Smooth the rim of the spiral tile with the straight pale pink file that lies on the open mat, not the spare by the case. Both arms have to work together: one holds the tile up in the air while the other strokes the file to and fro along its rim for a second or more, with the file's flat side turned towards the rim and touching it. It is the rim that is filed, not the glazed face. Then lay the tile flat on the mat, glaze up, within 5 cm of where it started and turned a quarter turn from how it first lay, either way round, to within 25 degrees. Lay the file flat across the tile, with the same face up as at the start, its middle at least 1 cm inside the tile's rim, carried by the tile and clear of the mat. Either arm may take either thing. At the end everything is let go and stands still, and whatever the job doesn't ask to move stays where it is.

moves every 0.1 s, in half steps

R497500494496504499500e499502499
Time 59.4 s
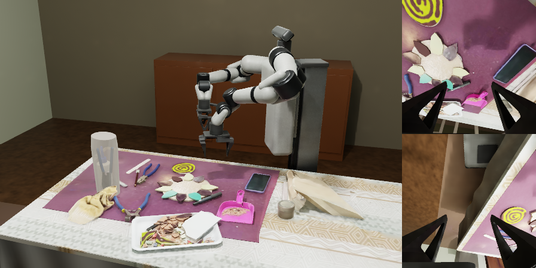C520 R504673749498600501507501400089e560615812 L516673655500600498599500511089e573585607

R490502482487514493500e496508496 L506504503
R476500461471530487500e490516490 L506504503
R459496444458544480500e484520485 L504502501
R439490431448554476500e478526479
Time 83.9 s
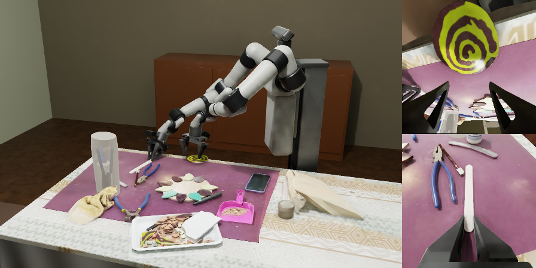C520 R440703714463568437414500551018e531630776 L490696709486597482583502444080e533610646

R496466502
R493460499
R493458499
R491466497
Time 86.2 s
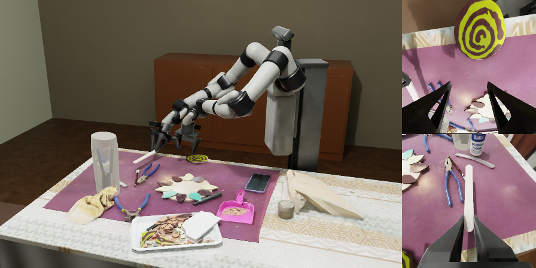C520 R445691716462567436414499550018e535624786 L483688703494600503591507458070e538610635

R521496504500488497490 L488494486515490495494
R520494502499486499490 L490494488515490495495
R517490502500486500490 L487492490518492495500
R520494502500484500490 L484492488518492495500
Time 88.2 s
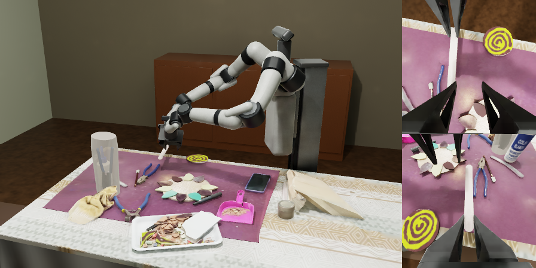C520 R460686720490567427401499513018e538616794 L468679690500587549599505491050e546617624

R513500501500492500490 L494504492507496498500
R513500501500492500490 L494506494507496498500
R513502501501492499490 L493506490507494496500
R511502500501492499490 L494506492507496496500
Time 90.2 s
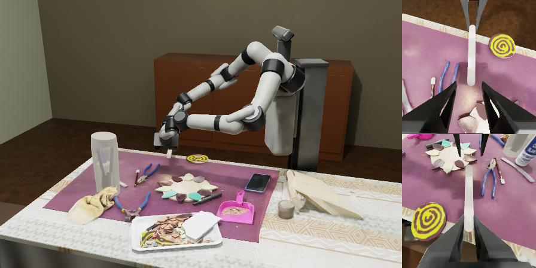C520 R465686721498567426400499502018e539615795 L463679686499580561600502500050e547620624

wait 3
L503510511500500500493
L506518520500502500493
L506518520
L506522511
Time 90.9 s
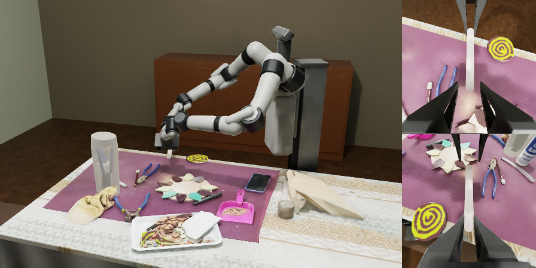C520 R465686721498567426400500502018e539615795 L464680689501578562600500498043e547622625

L502522504
L500524503
L500520503
L500518503
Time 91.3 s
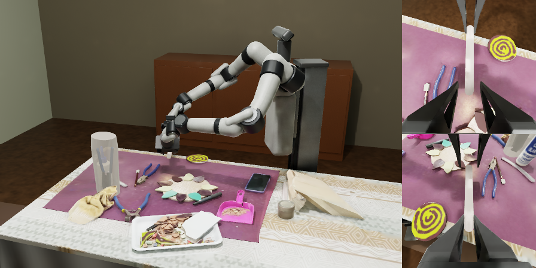C520 R465686721498567426400500502018e539615795 L465684690501579562600500499043e547623626

L499514501
L499514501499502501491
L500514500499502501491
L501516499
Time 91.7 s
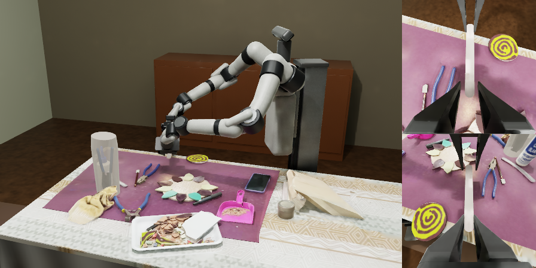C520 R465686721498567426400500502018e539615795 L464686690501578562600501498034e546624627

L499512499496500502476
L499508499496500502475
L499504499496500502488
L500504497497500500492
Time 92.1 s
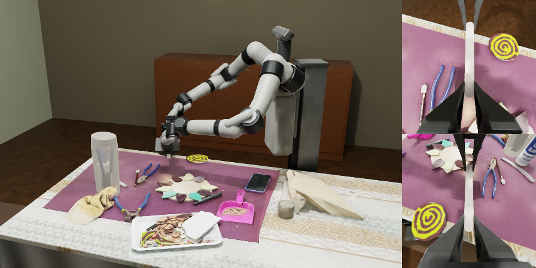C520 R465686721498568426400500502018e539615795 L464686690501578562600500498018e546624627

L501504499497500500492
L499506499497498503492
L500506500
L500504497
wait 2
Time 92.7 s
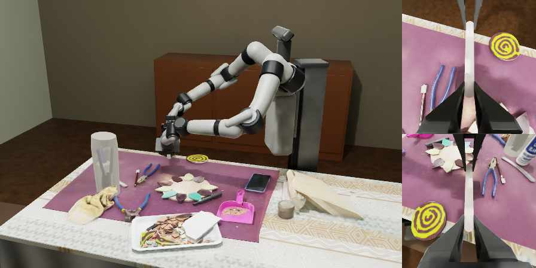C520 R465686721498568427400499502018e539615795 L465687691501579561600501498018e546624627

hold
R500500500500500500529
R500500500500498500529
R500500500499500501521
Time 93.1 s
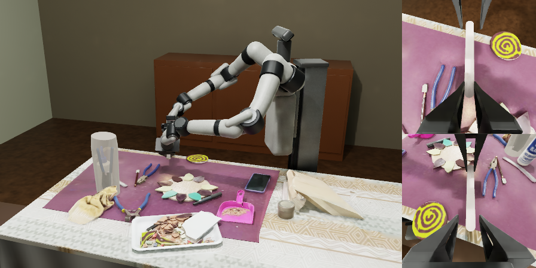C520 R465686721499568426400500501044e539615795 L464687690500579561600502498018e546624627

hold
R496500502
hold
hold
hold
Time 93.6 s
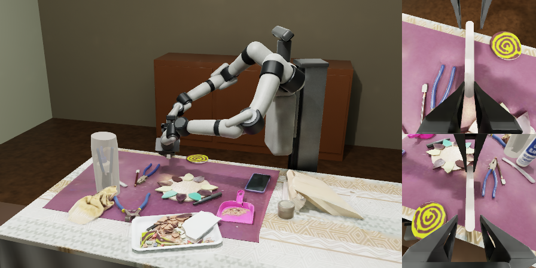C520 R465686721499567426400499501046e539615795 L464687690500579561600502498018e546624627

hold
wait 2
R503500511
R505496521
R509496528
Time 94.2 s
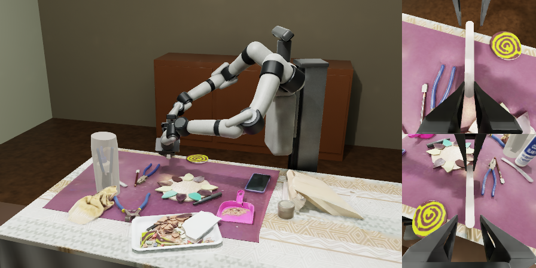C520 R465685723498567426400498501046e540614796 L464687690500579561600502498018e546624627

R515494525
R519496521
R522498521
R526504519493508490500
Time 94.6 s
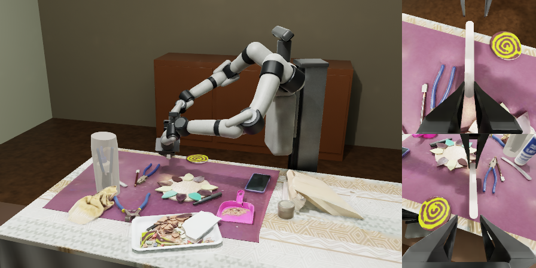C520 R468684727498566425400499502046e543612800 L464687690500579561600502498018e546624627

R526504516484516482500
R527506518483518481500
R526504516483520481500
R524500512481520482500
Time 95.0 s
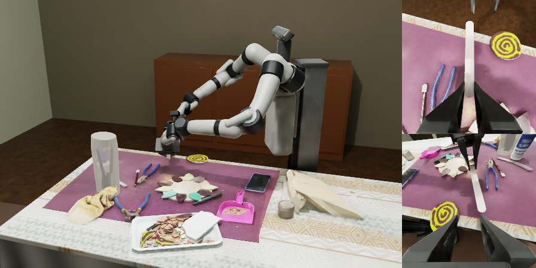C520 R472684730496558418402512513046e546611803 L464687690500579561600502498018e546624627

R526502513481518482500
R527504512483518481500
R527506512484520482500
R527506509481520482505
